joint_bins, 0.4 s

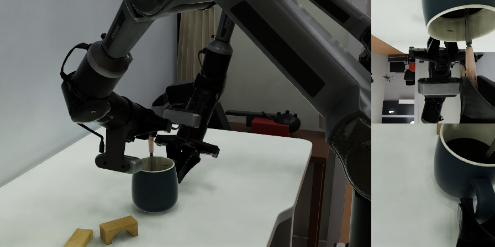R joints 3 147 -67 -89 -45 18, 368 -121 36, 12 71 -70, 98 -18 -1, 15. L joints -21 144 -96 -76 55 -54, 393 -60 150, -7 -85 -52, 100 -8 1, 11. Camera 45 715 439, 32 -90 -31, -94 -33 0

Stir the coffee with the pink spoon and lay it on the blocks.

128 128 128 128 128 128 0 133 114 162 117 128 154 0
